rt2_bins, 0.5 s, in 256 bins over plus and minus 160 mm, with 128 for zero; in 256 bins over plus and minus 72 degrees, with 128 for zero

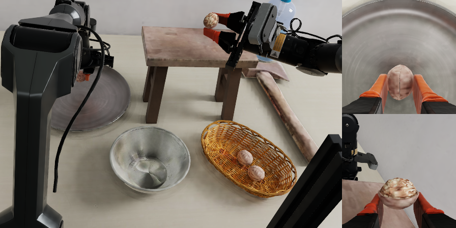R 428 -29 262, 49 87 -2, 78 -43 46, 34. L 485 258 61, 31 -3 -95, -11 -99 -1, 28. Camera -263 201 704, 68 -18 -71, -11 -98 14

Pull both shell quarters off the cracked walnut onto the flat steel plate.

0 128 128 128 128 128 128 186 129 128 108 128 128 128 201
